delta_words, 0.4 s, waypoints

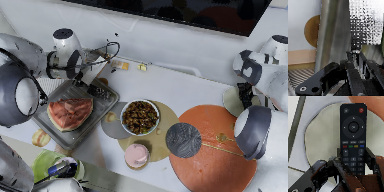R 494 894 458, 1 98 -18, -100 0 -6, 42. L -286 887 531, 0 100 -1, -46 -1 -89, 16. Camera 951, 0 89 46, 100 0 0

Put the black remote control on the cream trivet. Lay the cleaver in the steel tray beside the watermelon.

R left 1 up 3 tipaway 0 close 40 L left 7 up 1 away 2 tipaway 0 close 16
